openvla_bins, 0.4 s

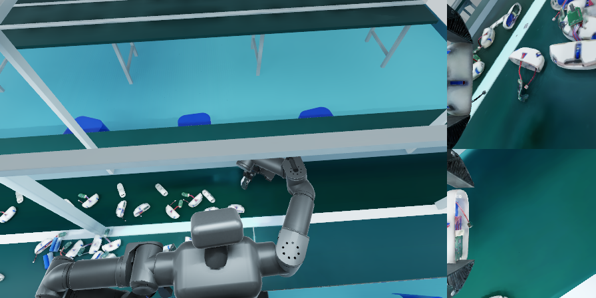R 145 193 1441, 2 54 84, -54 72 -45, 96. L -276 487 1220, 13 -19 97, -83 51 21, 96. Camera 1388, -2 -54 -84

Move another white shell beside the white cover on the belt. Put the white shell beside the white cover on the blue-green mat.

98 132 127 126 87 61 192 88 182 118 140 94 194 191
